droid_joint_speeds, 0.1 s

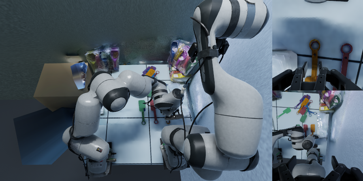R joints -5 -36 -4 -99 -2 63 -9, 271 -321 614, 0 0 -100, 0 -100 0, 90. L joints -30 31 -35 -122 33 145 88, 234 -255 29, 0 1 -100, -6 100 1, 35. Camera -171 4 1183, 48 -2 -88, -7 -100 -1

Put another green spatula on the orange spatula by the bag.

[0.00, 0.00, 0.00, 0.00, 0.00, 0.00, 0.00, 0.00, 0.35, -0.45, -0.03, -0.36, -0.46, 0.04, -0.33, 0.60]
